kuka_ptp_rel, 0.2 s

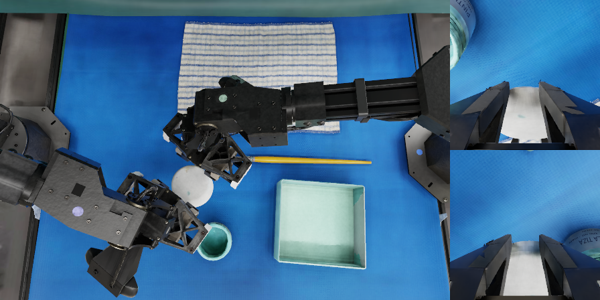R joints 1 33 -22 10 74 123, -41 58 96, -16 8 -98, -57 -82 3, 21. L joints -23 7 17 8 65 100, -118 108 108, 12 -8 -99, 58 81 1, 23. Camera -137 12 666, 22 2 -98, 1 -100 -1

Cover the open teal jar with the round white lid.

R: PTP_REL {A1 2.02, A2 -1.23, A3 2.23, A4 -0.25, A5 -1.04, A6 2.15}
R: GRIP(20.1)
L: PTP_REL {A1 -1.77, A2 2.30, A3 -3.21, A4 -0.18, A5 0.96, A6 -1.51}
L: GRIP(23.4)
